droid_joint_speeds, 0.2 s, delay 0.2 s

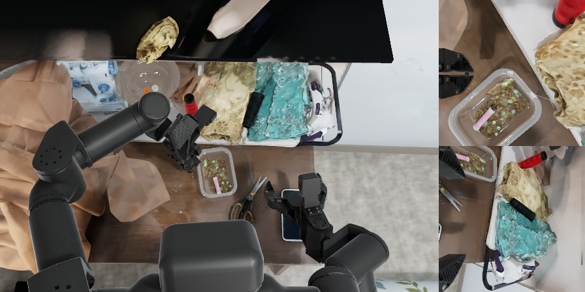R joints 26 -21 -16 -160 -58 72 -28, 363 -203 174, 79 17 -59, 19 -98 -4, 108. L joints -79 25 -89 -76 144 70 66, 427 83 79, 1 0 -100, -54 -84 0, 6. Camera -8 -29 1223, 40 2 -91, 1 -100 -1

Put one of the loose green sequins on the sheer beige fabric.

[0.00, 0.00, 0.00, 0.00, 0.00, 0.00, 0.00, 0.00, 0.08, 0.35, 0.10, -0.22, -0.23, 0.15, -0.17, 1.00]
